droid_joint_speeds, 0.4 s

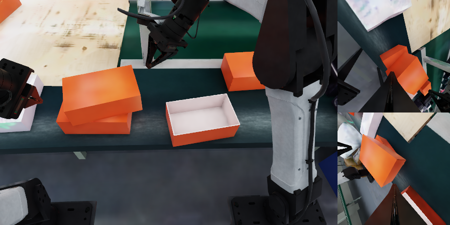R joints 27 123 114 -78 -38 -16, 333 24 160, -24 57 -79, 61 -54 -58, 0. L joints 13 60 53 -63 11 -56, 222 276 157, 38 -12 -92, 84 -37 40, 0. Camera -90 0 552, 57 -4 -82, -4 -100 2

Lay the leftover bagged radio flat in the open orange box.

[0.00, -0.01, -0.02, 0.01, 0.00, 0.00, 1.00, -0.01, 0.00, 0.00, 0.01, -0.01, 0.00, 1.00]
